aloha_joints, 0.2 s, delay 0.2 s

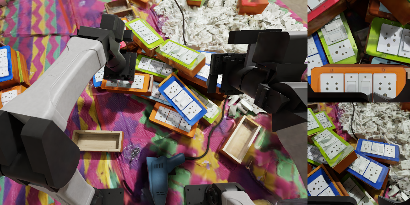R joints 0 72 70 -42 0 -1, 332 -208 219, 72 0 -69, 1 -100 1, 72. L joints -13 114 99 -55 1 -6, 406 107 110, 32 -10 -94, -14 -99 5, 58. Camera 114 7 613, 37 -2 -93, -3 -100 1
[-0.224, 1.984, 1.725, -0.968, 0.019, -0.096, 0.78, 0.004, 1.261, 1.221, -0.728, 0.001, -0.016, 0.98]

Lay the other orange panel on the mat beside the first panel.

[-0.224, 1.984, 1.725, -0.968, 0.015, -0.096, 0.00, 0.004, 1.261, 1.221, -0.728, 0.001, -0.016, 0.98]
